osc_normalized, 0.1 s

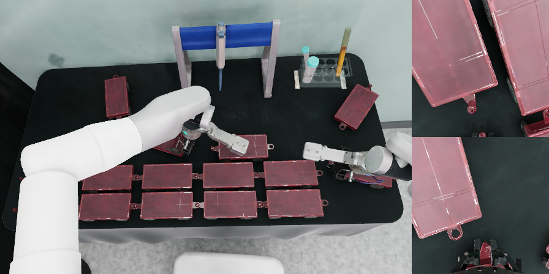R 433 -299 36, 32 16 -93, 93 -21 28, 15. L 478 131 28, 4 16 -99, -96 28 0, 16. Camera 142 2 886, 39 8 -92, 5 -100 -7

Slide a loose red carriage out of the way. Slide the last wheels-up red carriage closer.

[0.000, 0.000, 0.000, 0.000, 0.000, 0.000, 1.00, -0.016, -0.024, -0.003, -0.008, -0.002, 0.104, 1.00]
